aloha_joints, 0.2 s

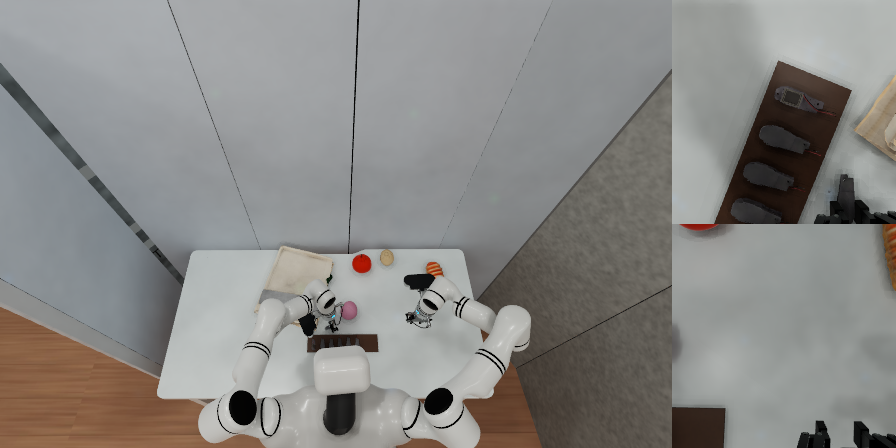R joints 54 60 -150 -94 82 63 47, 338 -270 132, 10 0 -99, 1 -100 0, 28. L joints -76 -114 152 35 -87 -56 -163, 358 31 19, 3 -7 -100, 91 41 0, 15. Camera -83 1 1403, 55 1 -84, 0 -100 -1
[-1.334, -1.984, 2.649, 0.618, -1.514, -0.979, -2.851, 0.24, 0.950, 1.047, -2.614, -1.641, 1.424, 1.095, 0.828, 0.44]

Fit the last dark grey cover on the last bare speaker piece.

[-1.345, -1.938, 2.648, 0.678, -1.517, -1.004, -2.679, 0.00, 0.950, 1.047, -2.614, -1.641, 1.424, 1.095, 0.828, 0.45]
